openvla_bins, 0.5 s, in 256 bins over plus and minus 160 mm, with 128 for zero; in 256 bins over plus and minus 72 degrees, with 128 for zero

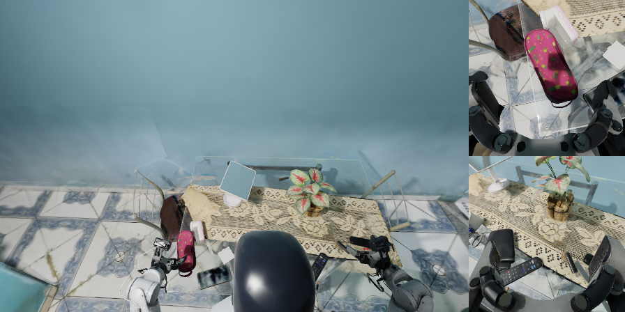R 528 363 1000, -35 -48 81, 93 -26 25, 120. L -285 453 1091, 19 -18 97, 97 18 -16, 120. Camera 1281, -3 -68 -74

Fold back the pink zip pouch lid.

128 128 128 128 128 128 255 160 146 156 120 85 144 192
